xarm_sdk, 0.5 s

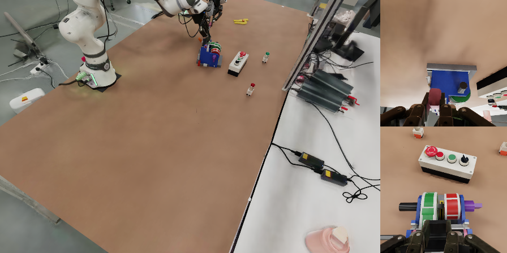R 430 -25 169, 51 15 -85, 31 -95 2, 28. L 356 169 151, 25 -73 -64, 94 34 -2, 17. Camera 859 -1163 863, -24 55 -80, 88 47 6
right.set_servo_cartesian([430.2, -25.0, 168.8, 178.7, -32.0, 18.9])
right.set_gripper_position(267)
left.set_servo_cartesian([356.4, 169.1, 150.9, -177.9, 50.5, 111.3])
left.set_gripper_position(162)

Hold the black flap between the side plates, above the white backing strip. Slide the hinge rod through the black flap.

right.set_gripper_position(0)
left.set_servo_cartesian([358.8, 167.8, 144.9, -178.4, 50.1, 111.3])
left.set_gripper_position(3)
